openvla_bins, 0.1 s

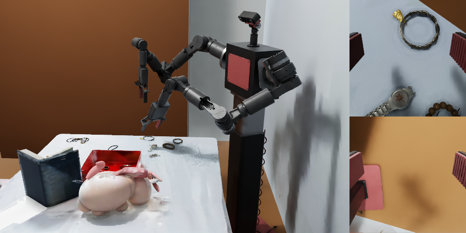R -202 -103 2359, -2 93 37, -34 -35 87, 86. L -139 71 2036, -32 62 71, 82 -19 54, 84. Camera 847, 0 -94 -34

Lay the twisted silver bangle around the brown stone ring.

128 128 128 128 128 128 255 128 133 135 128 130 129 254
